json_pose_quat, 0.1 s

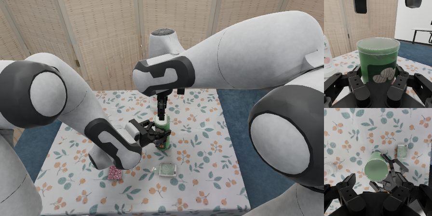R 481 -37 243, 0 0 -100, -99 15 0, 85. L 482 -39 133, 58 -79 -20, -81 -59 0, 65. Camera -82 3 832, 70 -5 -71, -7 -100 0
{"right": {"position": [0.481, -0.037, 0.243], "rotation": [0.000, 0.651, -0.759, 0.000], "gripper": 0.085}, "left": {"position": [0.482, -0.039, 0.133], "rotation": [0.286, 0.692, -0.349, 0.563], "gripper": 0.065}}

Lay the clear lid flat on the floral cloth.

{"right": {"position": [0.478, -0.035, 0.217]}, "left": {"gripper": 0.025}}
